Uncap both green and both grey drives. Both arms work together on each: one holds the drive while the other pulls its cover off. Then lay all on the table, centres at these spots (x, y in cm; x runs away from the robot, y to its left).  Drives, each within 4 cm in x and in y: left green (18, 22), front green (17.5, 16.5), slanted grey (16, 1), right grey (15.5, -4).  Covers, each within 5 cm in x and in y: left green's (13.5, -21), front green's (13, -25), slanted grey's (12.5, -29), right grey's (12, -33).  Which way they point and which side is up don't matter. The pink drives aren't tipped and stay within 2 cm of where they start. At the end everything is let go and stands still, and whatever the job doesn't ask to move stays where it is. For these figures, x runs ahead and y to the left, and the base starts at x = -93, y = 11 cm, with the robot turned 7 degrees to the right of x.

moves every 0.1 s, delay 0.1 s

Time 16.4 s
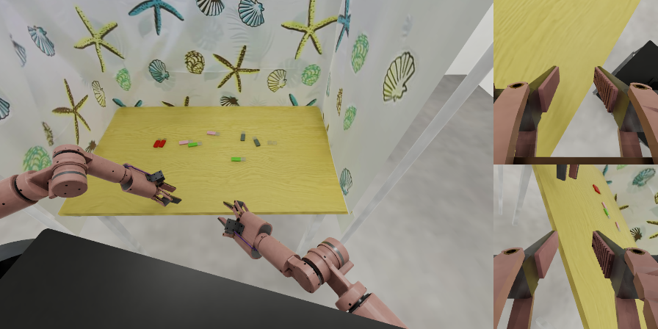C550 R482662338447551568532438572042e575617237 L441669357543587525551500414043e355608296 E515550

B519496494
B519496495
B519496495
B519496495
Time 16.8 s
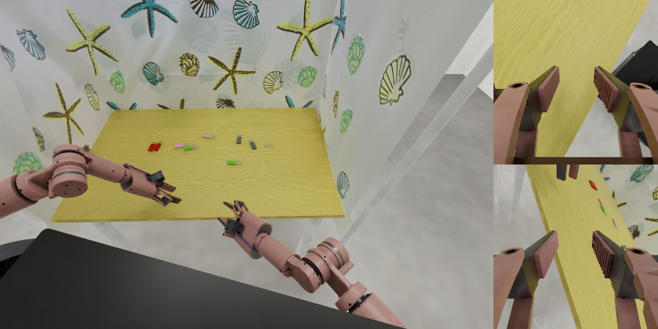C550 R482659338447551568532438572042e575614237 L441666356543587525551500414043e354604296 E515550

B519496495
B519496494
B519496494
B519495494
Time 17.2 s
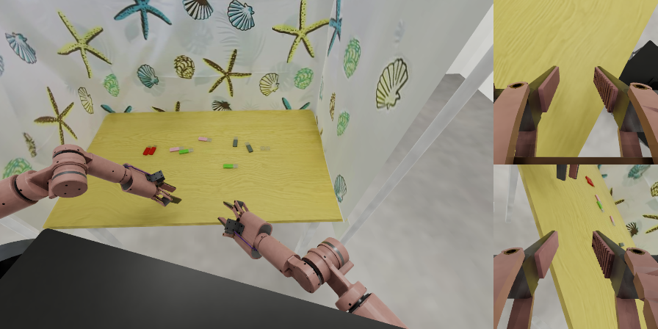C550 R485656335448551568532438571042e578612234 L445663353543587525551500414043e358602293 E515550

B519495495
B519496495
B519496495
B519496495
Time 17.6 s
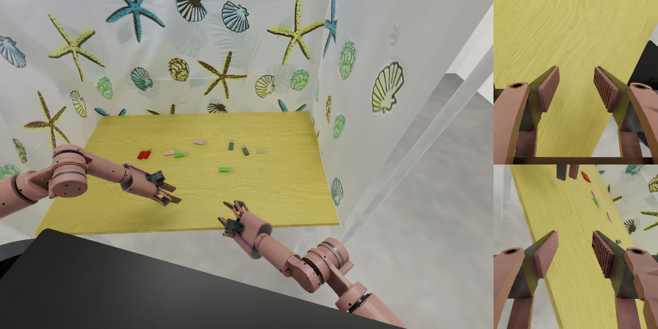C549 R482659340448551568533438571042e574615239 L441667359543587525551500414043e354605299 E515550

B519496495
B519496495
B519496494
B519496494
